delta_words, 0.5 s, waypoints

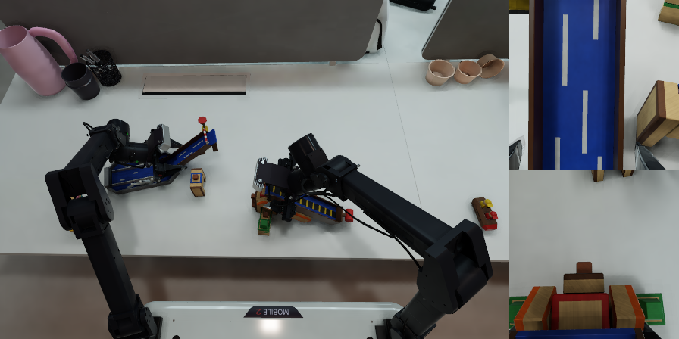R 9 749 316, -61 78 10, 15 0 99, 67. L -253 809 465, 85 50 18, 21 0 -98, 74. Camera 865, -4 89 46, 100 4 0

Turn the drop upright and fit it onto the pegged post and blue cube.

R right 0 close 41 L right 2 down 1 tipaway 0 close 53
